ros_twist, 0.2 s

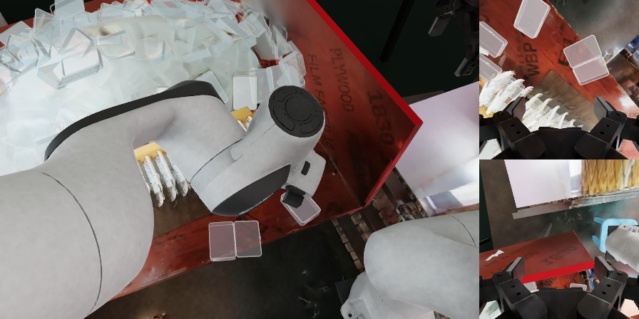R 293 -410 430, 0 2 -100, -100 1 0, 85. L 232 -65 220, 24 10 -97, -80 59 -14, 85. Camera -111 29 900, 50 -11 -86, -22 -98 0

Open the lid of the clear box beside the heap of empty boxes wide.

right_twist: {linear: {x: 0.000, y: 0.000, z: 0.000}, angular: {x: 0.00, y: 0.00, z: 0.00}}
right_gripper: {position: 0.085}
left_twist: {linear: {x: -0.013, y: -0.121, z: -0.076}, angular: {x: 0.12, y: -0.10, z: -0.33}}
left_gripper: {position: 0.085}
